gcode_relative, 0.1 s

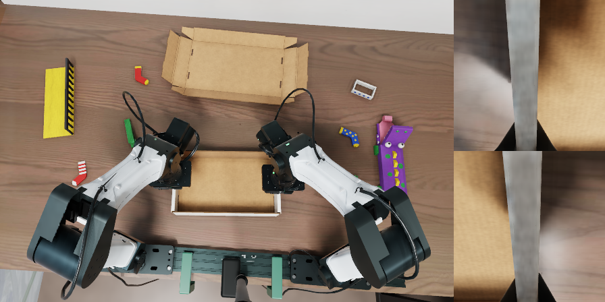R 204 -110 42, -9 0 -100, 5 -100 -1, 8. L 203 165 39, -2 -2 -100, 5 -100 2, 8. Camera 10 23 925, 31 1 -95, 6 -100 1

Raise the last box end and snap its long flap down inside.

T1 G91 G1 X0.0 Y0.0 Z0.0 A0.0 B0.0 C0.0 S0.0
T2 G91 G1 X-0.1 Y0.5 Z-0.1 A-0.1 B0.2 C0.0 S0.0
